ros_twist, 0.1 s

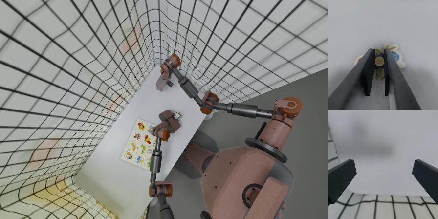R 575 -273 88, 0 -1 -100, -5 100 -1, 78. L 382 -157 20, -21 -61 -76, -94 33 -1, 11. Camera 398 -6 1213, 7 -11 -99, -83 -57 0

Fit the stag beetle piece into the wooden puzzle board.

right_twist: {linear: {x: 0.000, y: 0.000, z: 0.000}, angular: {x: 0.00, y: 0.00, z: 0.00}}
right_gripper: {position: 0.078}
left_twist: {linear: {x: 0.003, y: -0.005, z: 0.032}, angular: {x: -0.02, y: -0.02, z: 0.00}}
left_gripper: {position: 0.002}
